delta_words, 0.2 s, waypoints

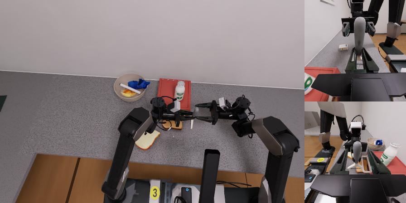R 210 771 425, -100 0 8, 8 0 100, 56. L 187 814 425, 100 0 -7, -7 0 -100, 18. Camera 1002, -1 85 53, 100 1 0

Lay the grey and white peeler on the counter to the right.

R left 10 down 2 near 1 tipnear 1 close 1 L right 0 tipaway 0 close 14
